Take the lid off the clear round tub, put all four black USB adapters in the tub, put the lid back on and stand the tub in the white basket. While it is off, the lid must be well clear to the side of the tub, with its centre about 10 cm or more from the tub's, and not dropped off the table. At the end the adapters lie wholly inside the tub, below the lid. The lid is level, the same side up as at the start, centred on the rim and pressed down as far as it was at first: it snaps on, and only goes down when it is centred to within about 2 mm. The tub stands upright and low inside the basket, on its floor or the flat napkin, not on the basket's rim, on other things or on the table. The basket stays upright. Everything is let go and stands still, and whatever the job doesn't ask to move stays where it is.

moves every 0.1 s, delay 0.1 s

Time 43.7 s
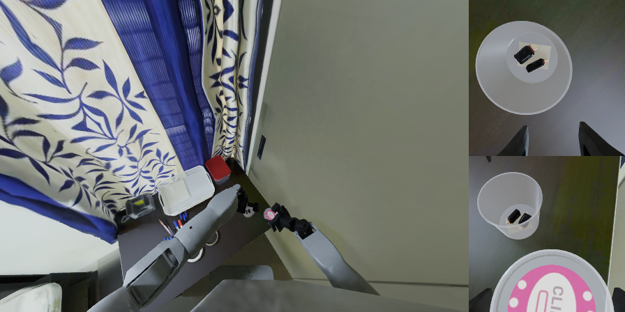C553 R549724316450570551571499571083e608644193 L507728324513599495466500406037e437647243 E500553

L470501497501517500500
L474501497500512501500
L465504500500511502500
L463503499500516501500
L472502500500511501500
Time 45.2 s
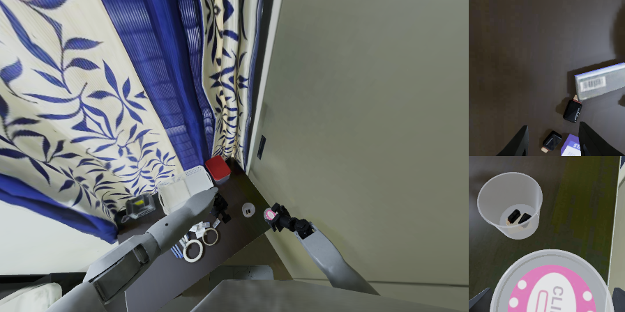C553 R549724316450570551571499571083e608644193 L478738320509599488418500443037e417639246 E500553

L489506500500505501500
L489506500500504501500
L489505501500504501500
L490505501500504500500
L490505500500504500500
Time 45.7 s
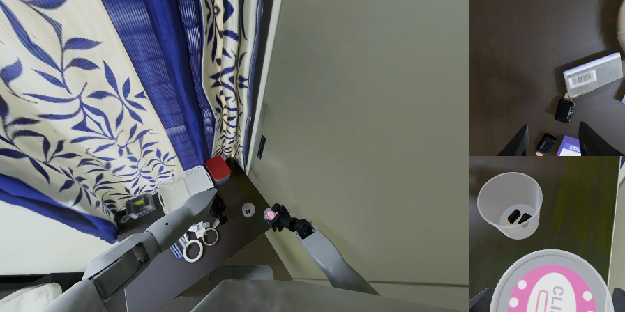C553 R549724316450570551571499571083e608644193 L475741320508599487414500449037e416638247 E500553

L491504500500503501500
L493502500
L497501501
L497500501
L498500500
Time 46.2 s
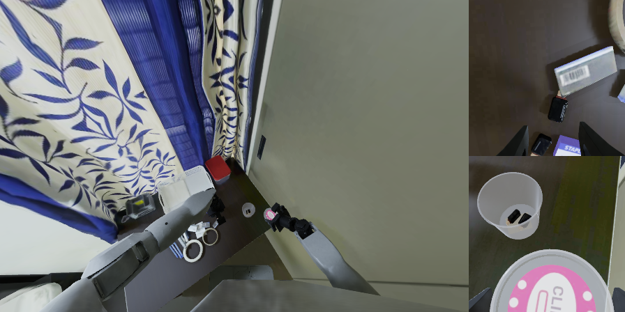C553 R549724316450570551571499571083e608644193 L473742320507599487413500451037e415638247 E500553

L498500500
L498500500
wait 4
L499506499500508500500
L498511498500516500500
L497514499500515500500
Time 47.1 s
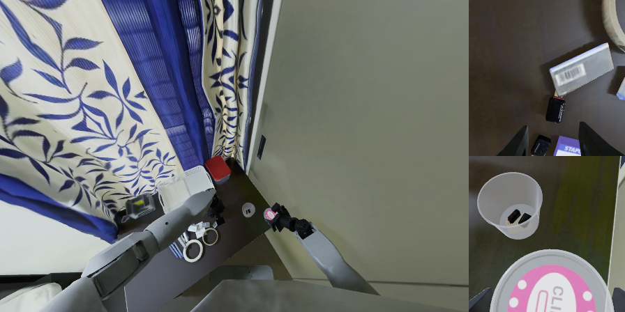C553 R549724316450570551571499571083e608644193 L471744319505599486407499462037e416638248 E500553

L500512501500510500500
L503509501500506500500
L504507501500503499500
L504507501
L502508500
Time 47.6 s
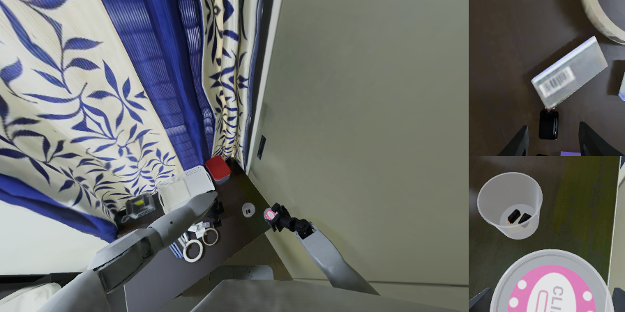C553 R549724316450570551571499571083e608644193 L470749319504599485404500472037e417637251 E500553

L502507500
L504507499e503499506
L504505500e502498506
L502501503501500500470
L502499504501499500470
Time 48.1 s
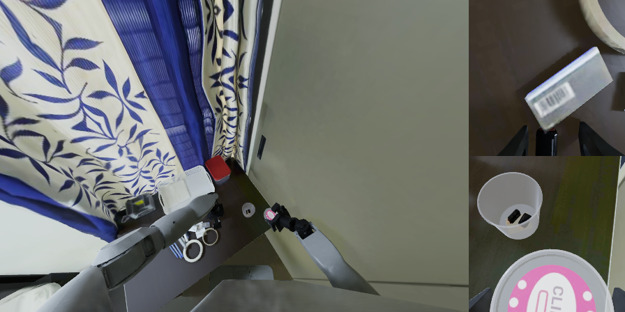C553 R549724316450570551571499571083e608644193 L471752318503599485404499473023e418637252 E500553

L502499502500499500484
L502500501500499500494
L503500501500500499494
L502500500500500500494
hold
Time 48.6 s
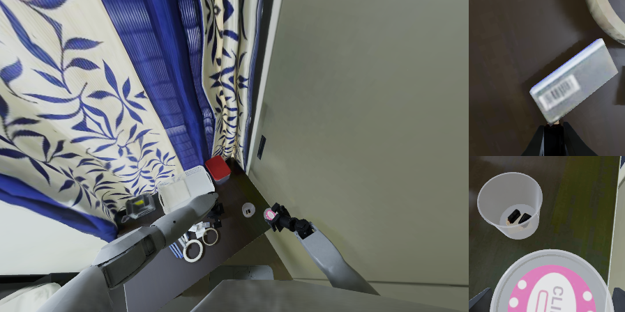C553 R549724316450570551571499571083e608644193 L471752319503599485404499473014e419637252 E500553

hold
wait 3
L501494503500497500490
L502488506500495500490
L508478505501489499490
L512472500500483500490
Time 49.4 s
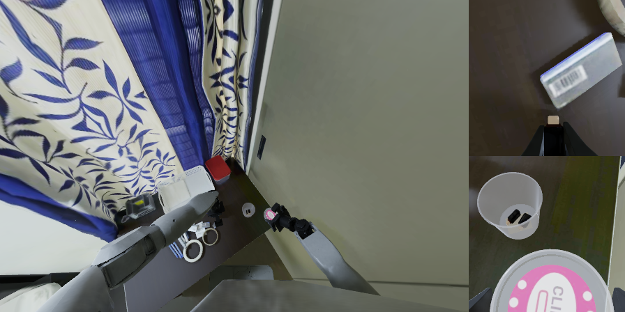C553 R549724316450570551571499571083e608644193 L473747322504599487407499464014e418637252 E500553

L514470496500481499490
L514473492499482500490
L516477492499482500490
L519479495500482499490
L524482497500482499490
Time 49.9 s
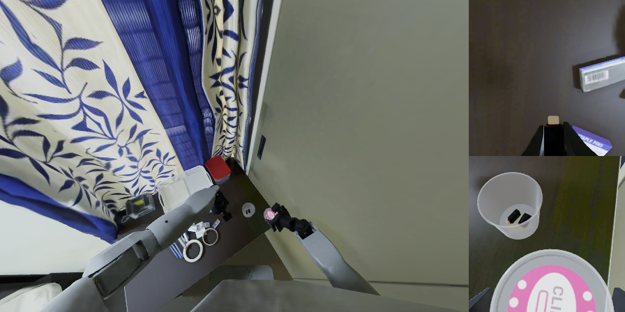C553 R549724316450570551571499571083e608644193 L480733322509599490424500434014e417639247 E500553

L530486498499482499490
L538493498499482499490
L543497498500482499490
L529500497500490499490
L528501497499490499490
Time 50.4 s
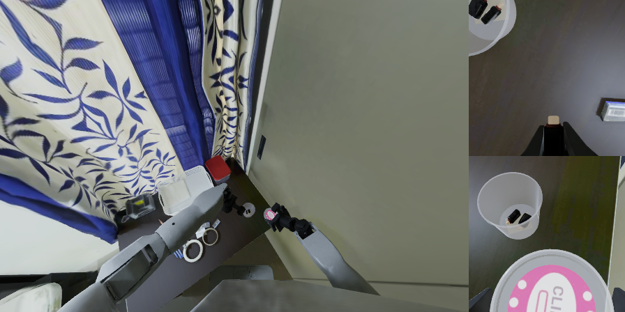C553 R549724316450570551571499571083e608644193 L497728323513599493447501415014e425643245 E500553

L528501501499485500490
L523501501500489500490
L531500499500490499490
L534501500500485500490
L525501499500489500490
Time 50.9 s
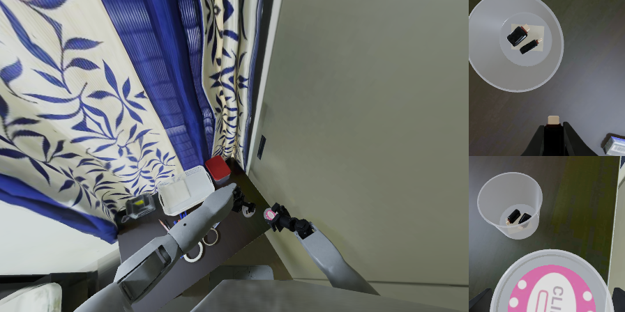C553 R549724316450570551571499571083e608644193 L507728325512599496469500405014e436646245 E500553

L531500499500489499490
L531502501499484500490
L523502501500489499490
L524508498500494498490
L517518498500493500490
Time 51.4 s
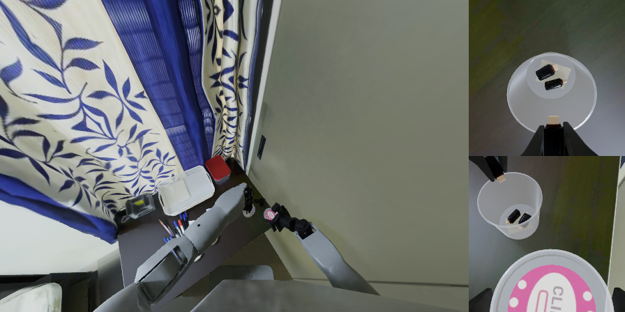C553 R549724316450570551571499571083e608644193 L520727327515599499486501401014e447648244 E500553

L509526497499494501490
L508524495
L502520497
L499512498
L499510499
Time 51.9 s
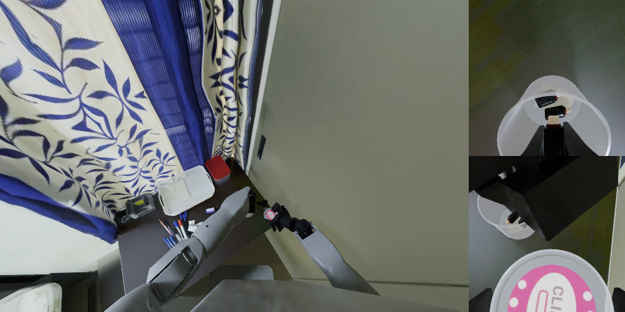C553 R549724316450570551571499571083e608644193 L523738326514599499492500400014e454649244 E500553

L499511499
L501510498
L501509498
L501508499
L501508499
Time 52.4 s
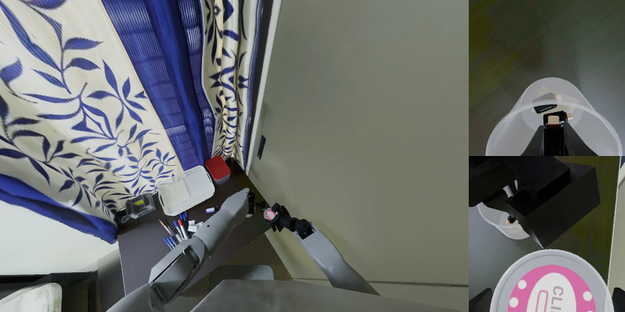C553 R549724316450570551571499571083e608644193 L522742326514599499492500400014e456649244 E500553

L501508499
L501506499
L500503500
hold
hold
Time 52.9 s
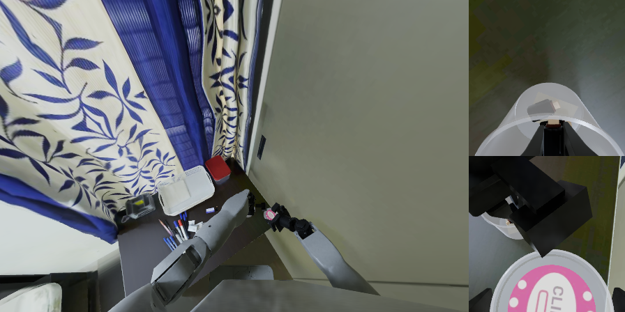C553 R549724316450570551571499571083e608644193 L523744326514599499492500400014e457649244 E500553

hold
L501500500500500499514
L500501500500500500509
L500501499500500500507
hold
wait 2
